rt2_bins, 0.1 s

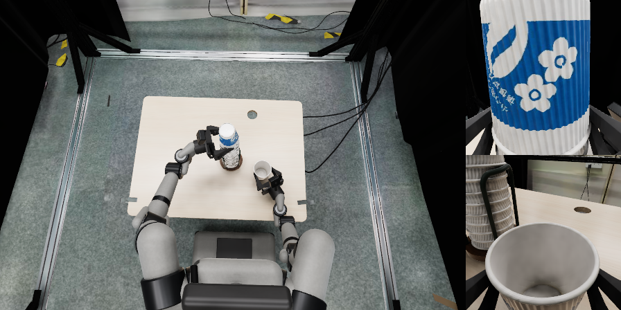R 424 -112 65, 85 51 -12, 51 -86 1, 73. L 490 37 268, 23 -96 14, -97 -23 0, 78. Camera 74 9 1340, 31 1 -95, 3 -100 0

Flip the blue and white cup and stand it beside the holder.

0 129 128 129 128 126 128 55 128 128 128 128 128 128 41
